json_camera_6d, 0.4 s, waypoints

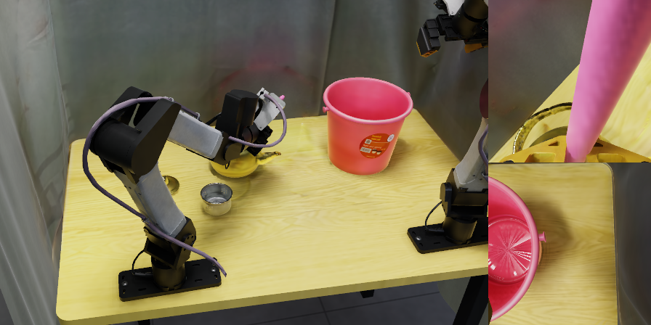R 454 -253 1214, -8 39 92, 99 -11 13, 94. L 29 -91 1259, 29 -27 92, 76 65 -5, 6. Camera 852, 0 -79 -61
{"right": {"position": [0.454, -0.253, 1.214], "rotation": [-0.152, -0.913, 0.379, 0.985, -0.110, 0.130], "gripper": 0.094}, "left": {"position": [0.029, -0.091, 1.259], "rotation": [0.579, -0.713, -0.394, 0.762, 0.646, -0.049], "gripper": 0.006}}

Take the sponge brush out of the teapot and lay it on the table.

{"right": {"position": [0.454, -0.253, 1.214], "rotation": [-0.152, -0.913, 0.378, 0.985, -0.110, 0.130], "gripper": 0.094}, "left": {"position": [0.029, -0.103, 1.259], "rotation": [0.563, -0.720, -0.405, 0.778, 0.628, -0.036], "gripper": 0.001}}
